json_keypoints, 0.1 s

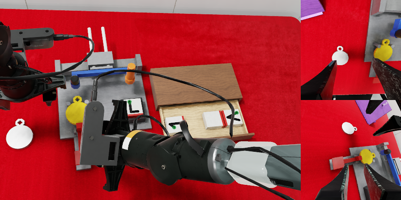R 239 15 93, 46 56 -69, 87 -15 47, 32. L 326 141 101, 9 0 -100, 8 -100 1, 74. Camera 4 4 690, 46 -17 -87, -11 -99 13
{"right": {"points": [183.3, -52.5, 175.7, 216.5, 18.5, 81.2, 261.6, 10.9, 105.6]}, "left": {"points": [315.3, 141.6, 220.2, 329.9, 94.5, 101.2, 322.7, 187.8, 100.2]}}

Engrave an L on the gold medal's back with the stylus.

{"right": {"points": [212.1, -66.4, 204.0, 237.5, 8.0, 108.2, 292.7, -9.0, 129.4]}, "left": {"points": [310.9, 144.5, 221.3, 323.1, 98.2, 101.7, 316.6, 192.0, 101.6]}}
